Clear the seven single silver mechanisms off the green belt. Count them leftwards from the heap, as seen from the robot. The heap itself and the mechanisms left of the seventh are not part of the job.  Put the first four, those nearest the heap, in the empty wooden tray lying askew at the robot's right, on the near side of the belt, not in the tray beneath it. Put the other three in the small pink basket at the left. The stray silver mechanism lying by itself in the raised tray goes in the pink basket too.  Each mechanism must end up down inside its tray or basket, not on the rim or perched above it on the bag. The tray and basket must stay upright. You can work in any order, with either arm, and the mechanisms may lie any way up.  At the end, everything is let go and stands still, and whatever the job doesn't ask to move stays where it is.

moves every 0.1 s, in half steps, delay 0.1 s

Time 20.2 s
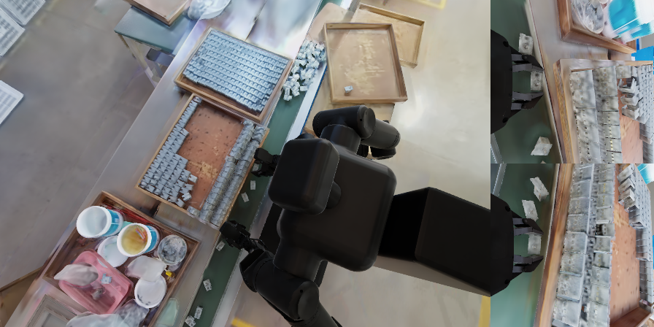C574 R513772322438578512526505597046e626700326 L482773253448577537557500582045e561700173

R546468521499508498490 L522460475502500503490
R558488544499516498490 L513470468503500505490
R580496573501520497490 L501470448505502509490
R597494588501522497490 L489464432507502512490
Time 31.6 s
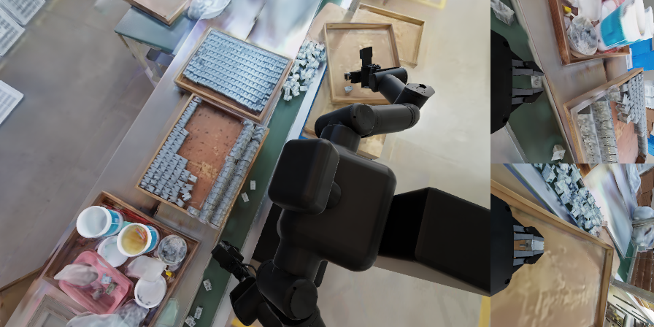C574 R637772450482577562596500528022e635679347 L475768235452576544567500574028e554686157

R498516504 L491514505
R498506501 L496506500
hold
hold
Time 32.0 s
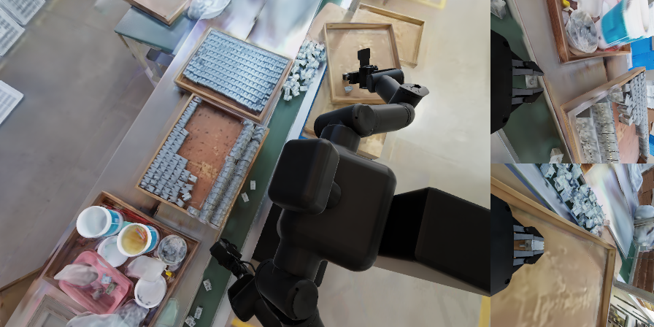C574 R637775451482577562596500528022e633681349 L474770237452576544567500574028e552689158

hold
hold
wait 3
R500500500499500498540 L500500500500500500472
R500500500499500498540 L500500500500500500472
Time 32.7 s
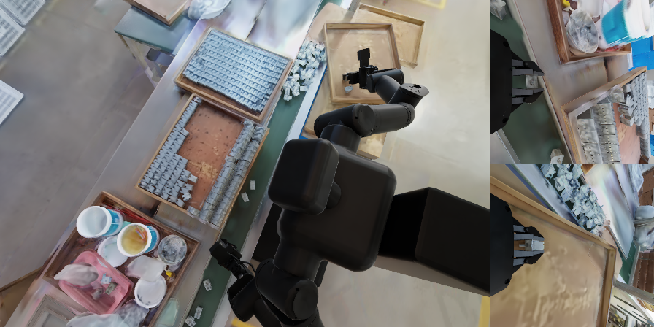C574 R637775451482577562596500528027e633681349 L474771237452576544568500574016e552689158

R499502498500500500536 L500500500500500500484
R501502497500500500517 L500500500500500500495
R502502499500500500505 L500500500500500500495
L500500500500500500495
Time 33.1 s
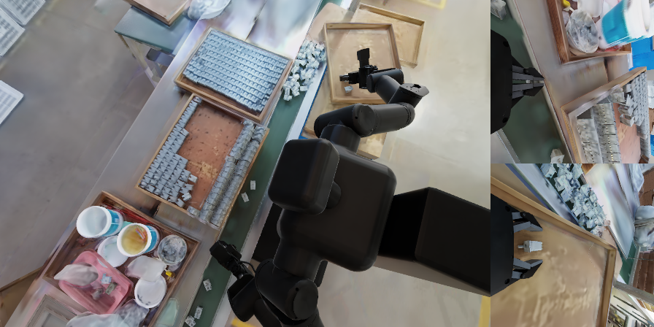C574 R636775451482577561596500528063e633681349 L474771237452576544568500574006e552689158

hold
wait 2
R503482493 L505492497
R503466486 L509484492
R511450479 L517470485
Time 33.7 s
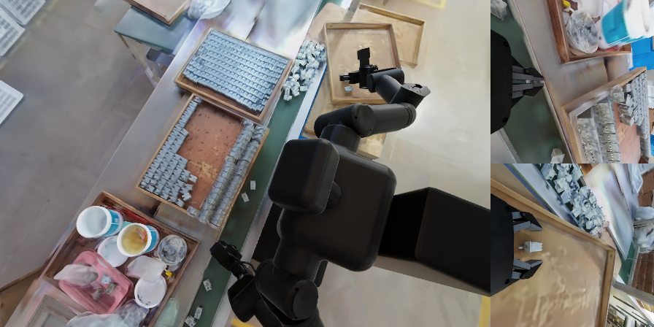C574 R636772450482577562596500528064e635679347 L475770236452576544568500574006e553687157

R510442475 L522460482
R490462461499490498500 L516462481500498500495
R467486450500482500500 L507468481
R439496425498476501500 L484470477503494501495
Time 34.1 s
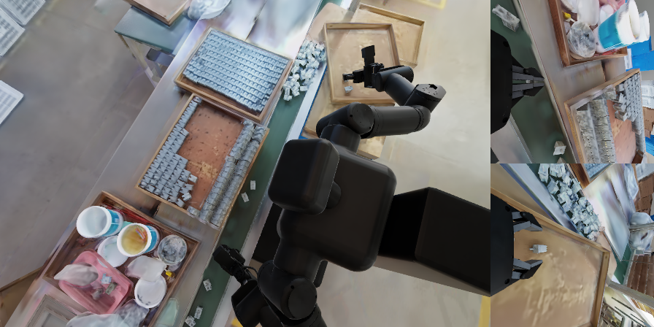C574 R634764443478577560594500534064e640672338 L477763232452576543567501574006e556681155

R423500402498472501500 L465470470503494501495
R414500391501470502500e517482421 L445464461501492502495
R411500386499472503500e514484423 L434458454499492503495
R408498388499474503500 L423452451500492504495
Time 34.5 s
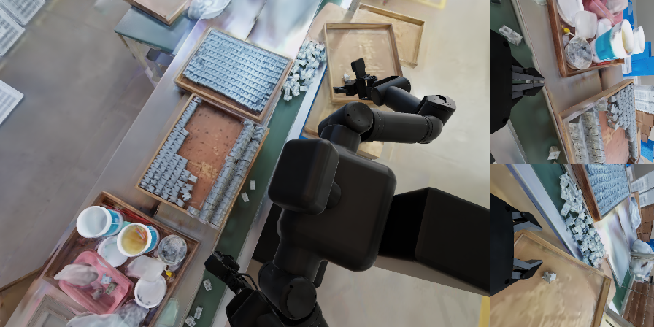C574 R619764424467576555586500551064e644668327 L470758226451576542564499577006e556679155

R408498388501472502500 L417450450500490504495
R408502385498472501500 L415450449500488504495
R410502384497472502500 L414450447499488503495
R408500388499472503500 L412450448498486501495
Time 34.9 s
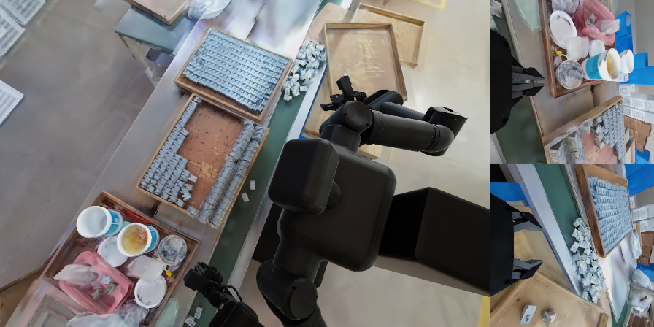C574 R600764402455576547573501568064e645663317 L455749216448576539558499581006e551683154

R409500387499472503500e505466492 L410450452498484501495
R408500385498472504500e506466506 L406454454497482499495
R411502381497470502500 L405458455496482498495
R407502383497472502500 L399464459496482498495
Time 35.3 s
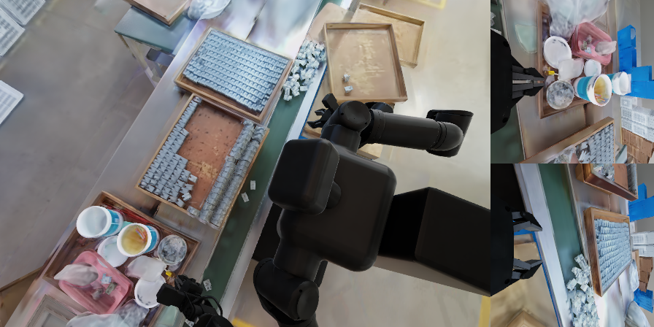C574 R578764376444575536555501583064e646658315 L436740205446579529547499588006e535689154

R406500386498472504500 L399472461496480498495e401524511
R406500386498470504500e502502529 L400480463499480498495e405510509
R408500385497470502500e500512538 L402486466501482497495
R407500383495468503500 L404494463500484496495
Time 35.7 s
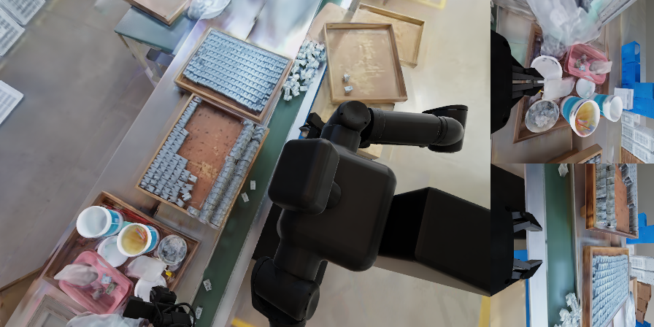C574 R562764356438574525539502592064e646658317 L418737197444581520535501594006e518692155

R404500385496468505500 L404496463501486497495
R403500388496468505500 L409496462501486497495
R400498388495468503500 L412498465501486497495e428458502
R401496389497468502500 L426498471502490499495e441460503
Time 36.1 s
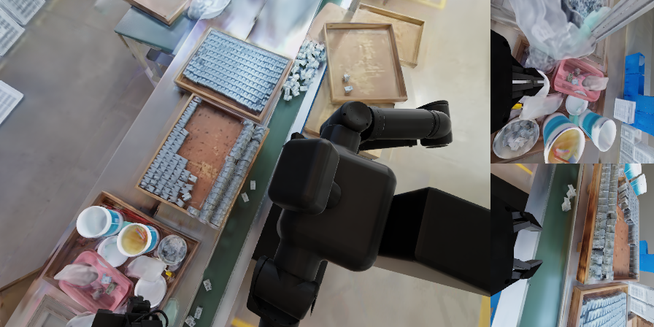C574 R543765333433574507516505599064e644667324 L399736189445582514525500597006e502687156

R399492389496468505500e466594509 L441502473499492498495
R407494398496472505500e458596497 L459502483499494498495
R413492408498478504500 L470498490
R435494432498484504500 L483498496
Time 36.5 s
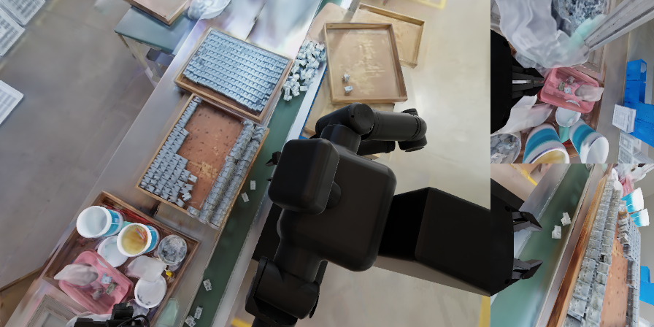C574 R526766311433574492494506600064e637684327 L388737184445583511520500598006e493681157

R453492454498488504500 L494498499
R480498479
R491498494
hold
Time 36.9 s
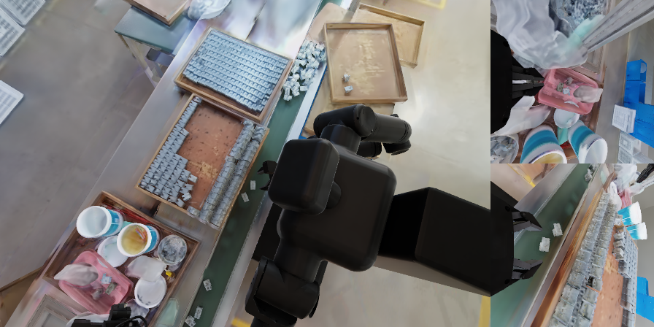C574 R518765303433573486487507599064e631693328 L387737184445583511520500598006e491681158

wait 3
R496506498 L491500505500488500495
R491514496 L482502509501478502495
R482528494 L463508520504460502495
R475538494 L448512523502444503495
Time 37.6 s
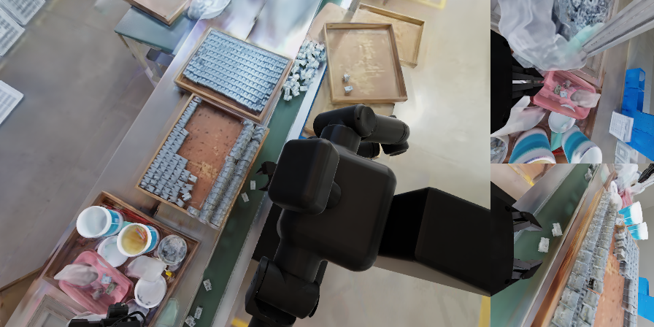C574 R516768302433573486487507599064e630696327 L383737183443582498501503600006e488687165

R474536495 L441522534505438504495
R475532497 L439530531504432507495
R479526496 L455538523503440505495
R482522497 L473542517504452502495
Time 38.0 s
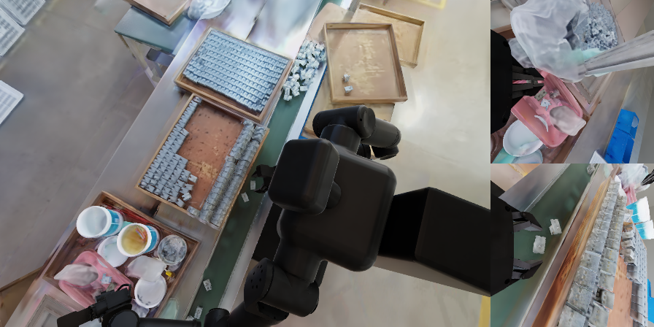C574 R512774302433573486487507599064e625701325 L373742185446580474459502591006e481698180

R486516497 L477550500503474501495
R489514497 L476560499502492499495
R494508499 L478560488
L481556493
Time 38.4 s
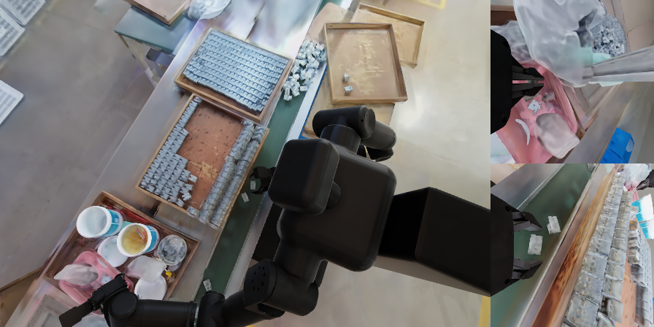C574 R510777301433573486487507599064e623703325 L367752184450580466444500583006e476700190

L487542494
L490532499
L494516501
L499506506
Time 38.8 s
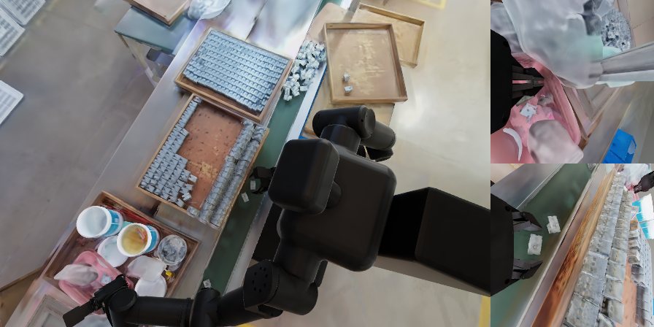C574 R509777301433573486487507599064e623703325 L365760182450580466444500583006e473698193

L499500506
L500502504
L500502504
L500502504
L500502504
hold
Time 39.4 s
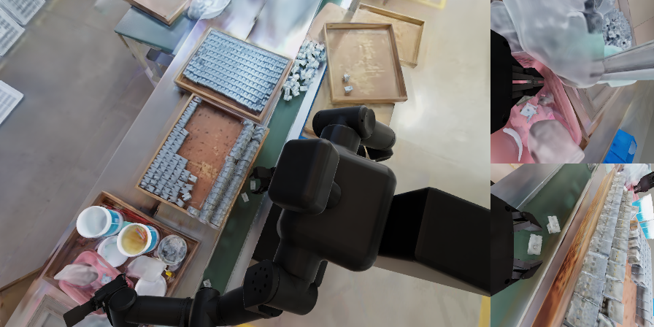C574 R509777301433573486487507599064e623703325 L365761183450580466444500583006e473698193

hold
hold
hold
R500500500500500500460 L500500500500500500514
R500500500500500500460 L500500500500500500510
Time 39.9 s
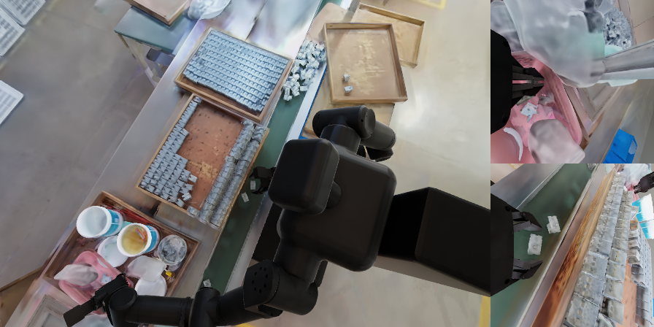C574 R509777301433573486487507599052e623703325 L365761183450580466444500583007e473698193

R500500500500500500460 L500500500500500500507
R500500500500500500460
R500500500500500500460
R500500500500500500460
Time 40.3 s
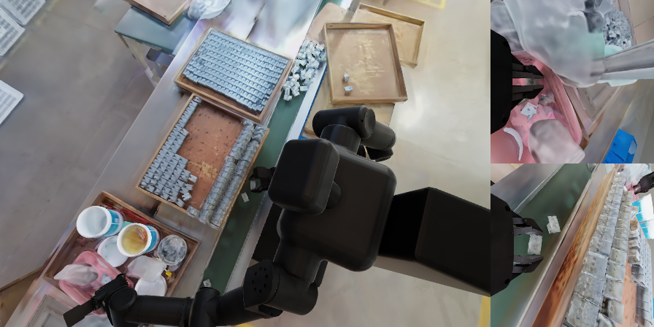C574 R509777301433573486487507599047e623703325 L365761183450580466444500583015e473698193

R511486503 L504490502
R519470505 L508480505
R530460507 L512466509
R537454510499504498490 L517456508
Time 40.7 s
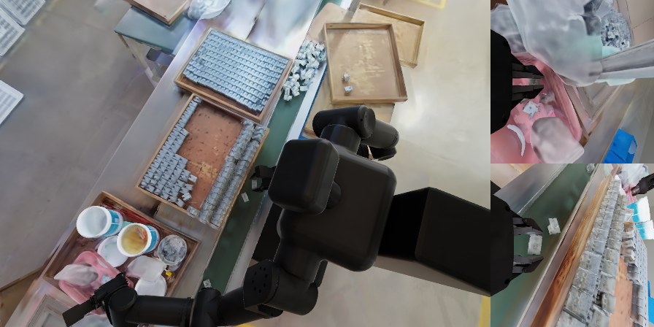C574 R512773302433573486487507599047e626700325 L366758184451580466444501583015e474699192

R549470526499514498490 L518444510
R557488540500520500490 L521440511
R585498563501526497490 L521454508501504502500
R605496579500532496490 L521470504501506502500
